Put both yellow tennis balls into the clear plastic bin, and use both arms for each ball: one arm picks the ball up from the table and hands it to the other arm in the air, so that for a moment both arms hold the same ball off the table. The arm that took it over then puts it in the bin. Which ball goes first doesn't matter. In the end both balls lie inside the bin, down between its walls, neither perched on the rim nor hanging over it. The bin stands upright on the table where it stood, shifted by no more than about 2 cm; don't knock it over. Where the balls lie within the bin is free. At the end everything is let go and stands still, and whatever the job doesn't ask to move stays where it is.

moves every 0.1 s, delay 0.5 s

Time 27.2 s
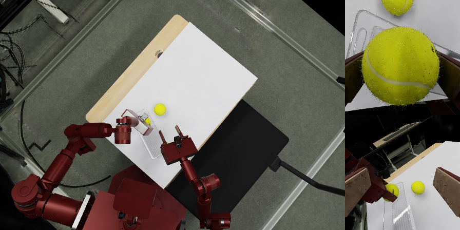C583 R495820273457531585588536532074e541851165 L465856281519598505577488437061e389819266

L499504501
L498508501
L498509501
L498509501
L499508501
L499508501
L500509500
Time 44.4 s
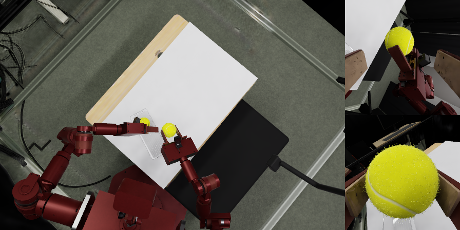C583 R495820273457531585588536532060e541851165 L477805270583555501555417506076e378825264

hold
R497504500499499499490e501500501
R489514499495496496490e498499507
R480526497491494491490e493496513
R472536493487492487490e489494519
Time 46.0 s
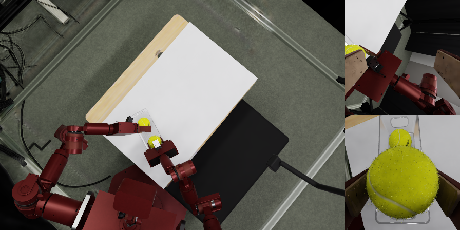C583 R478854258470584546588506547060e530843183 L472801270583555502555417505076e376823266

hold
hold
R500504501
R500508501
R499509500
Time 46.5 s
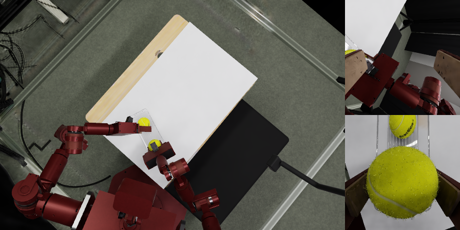C583 R478857254477589539587500550060e528841186 L472801270583555502555417505076e376823266

R500509501
R500508501
R500508500
R500509500
R500509500
R500510499
R500510499
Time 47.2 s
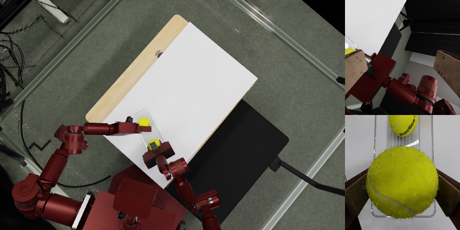C583 R478860255477589539587500550060e529842185 L472801270583555502555417505076e376823266

R500509500
R500509500
R500508500
R500508500
R500507500
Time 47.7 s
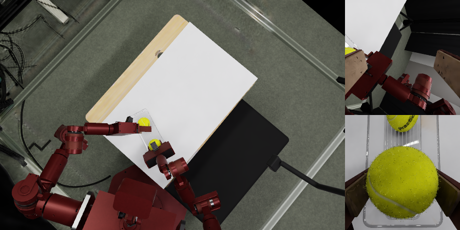C583 R478865255478589539587500550060e530843182 L472801270583555502555417505076e376823266

R500506500
R499506500
R499506499
R500505499
R500504500
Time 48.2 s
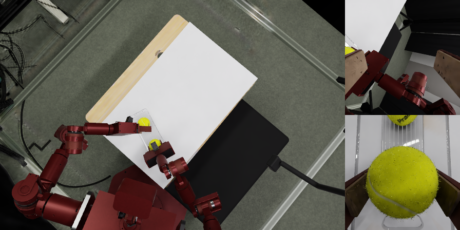C583 R478869255478589539587500550060e531845180 L472801270583555502555417505076e376823266

R500503500
R500503500e506501501
R500503500e506501501
R500503500
R500503500
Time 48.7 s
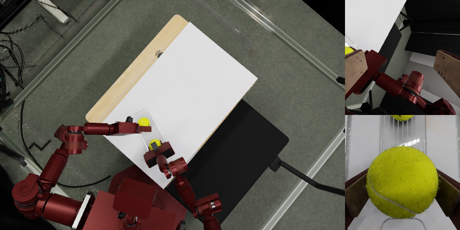C583 R478872255478589539587500550060e532845179 L472801270583555502555417505076e376823266

R500502500
R500502500
R500503500
R500503500
R500502500
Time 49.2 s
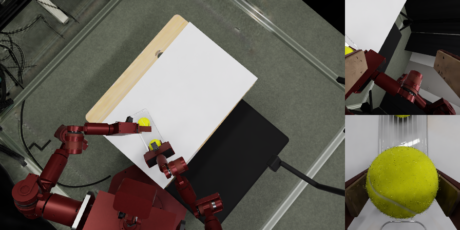C583 R478873255478589539587500550059e533846179 L472801270583555502555417505076e376823266

R500502500
R500503499
R500503499
R500502500
hold
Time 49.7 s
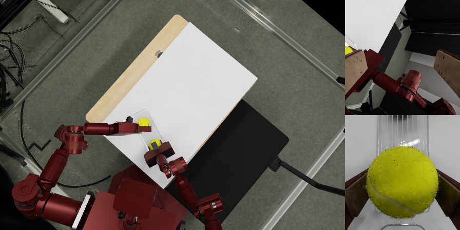C583 R478875255478589539587500550059e534846179 L472801270583555502555417505076e376823266

hold
hold
hold
R500500500500500500514
R500500500500500500510
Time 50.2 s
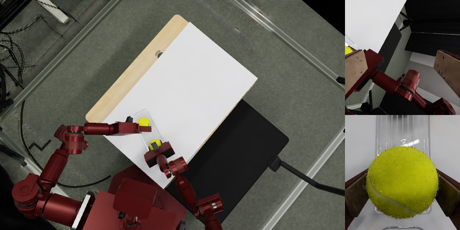C583 R478876255478589539587500550059e534846178 L472801270583555502555417505076e376823266

hold
hold
hold
hold
hold
R500490500
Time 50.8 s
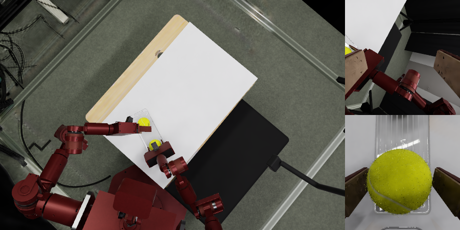C583 R478876255478589539587500550071e534846178 L472801270583555502555417505076e376823266

R500480500
R500465500
R500455500
R499450501
R499450501
R499471501
R499491501
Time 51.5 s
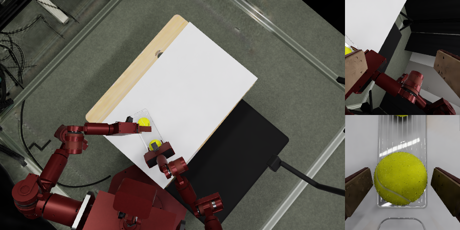C583 R478871254478590538587500550069e533845181 L472801270583555502555417505076e376823266

hold
hold
hold
hold
hold
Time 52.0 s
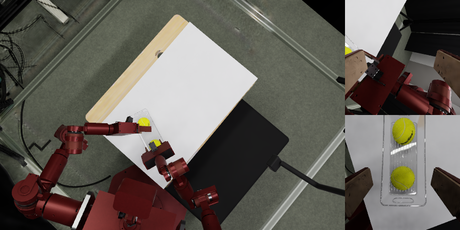C583 R477850255477589539587500550069e527838191 L472801270583555502555417505076e376823266

hold
hold
hold
hold
hold
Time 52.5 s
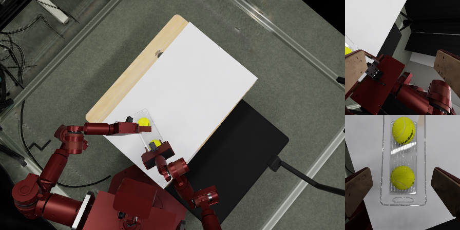C583 R477850255477589539587500550069e527838191 L472801270583556502555417505076e376823266

hold
hold
hold
hold
hold
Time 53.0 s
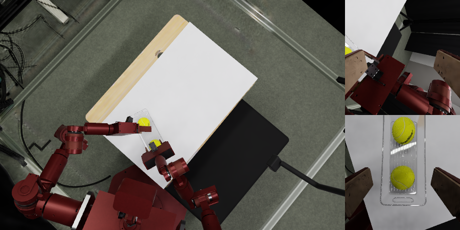C583 R477850255477589539587500550069e527838191 L472801270583556502555417505076e376823266

done
